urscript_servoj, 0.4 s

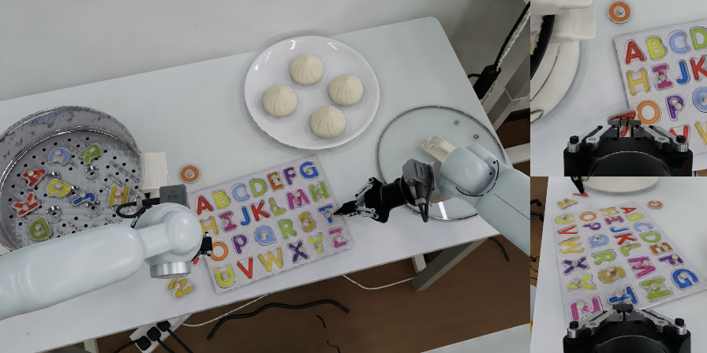R joints -30 36 -28 70 27 4 -52, 462 -220 14, 18 69 -70, 97 -24 1, 0. L joints 156 59 -89 -99 -144 14 -50, 447 88 56, 19 -6 -98, -15 -99 3, 8. Camera 118 33 1071, 40 -11 -91, -26 -96 0
servoj([-0.5270, 0.6248, -0.4808, 1.2299, 0.4636, 0.0659, -0.9119]) # right
rq_move(255) # right
servoj([2.7254, 1.0292, -1.5493, -1.7355, -2.5097, 0.2442, -0.8771]) # left
rq_move(230) # left

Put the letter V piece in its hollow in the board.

servoj([-0.5289, 0.6248, -0.4834, 1.2302, 0.4606, 0.0605, -0.9092]) # right
servoj([2.6289, 1.0618, -1.4261, -1.7302, -2.1772, 0.5055, -0.5326]) # left
rq_move(255) # left
